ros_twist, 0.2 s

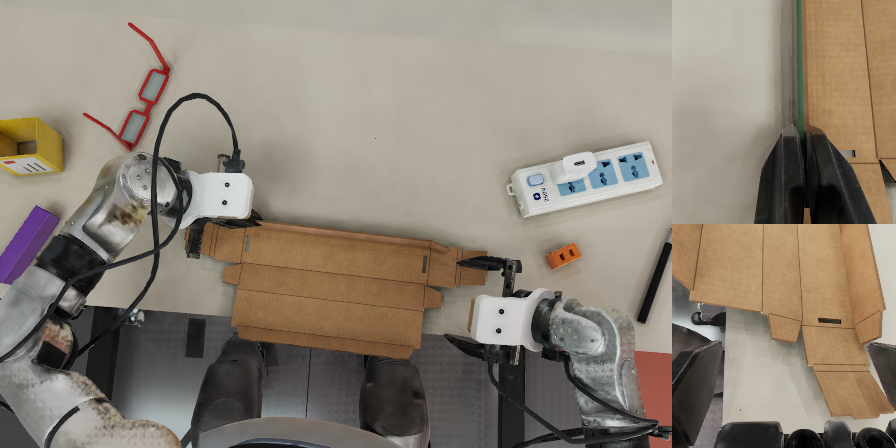R 216 -147 47, 15 72 -67, 97 2 24, 82. L 280 111 28, 1 -67 -74, -100 -2 1, 2. Camera 132 -12 852, 19 3 -98, 14 -99 0

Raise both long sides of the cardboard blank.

right_twist: {linear: {x: -0.005, y: 0.038, z: -0.038}, angular: {x: 0.00, y: 0.00, z: 0.00}}
right_gripper: {position: 0.082}
left_twist: {linear: {x: 0.000, y: 0.000, z: 0.000}, angular: {x: 0.00, y: 0.00, z: 0.00}}
left_gripper: {position: 0.000}
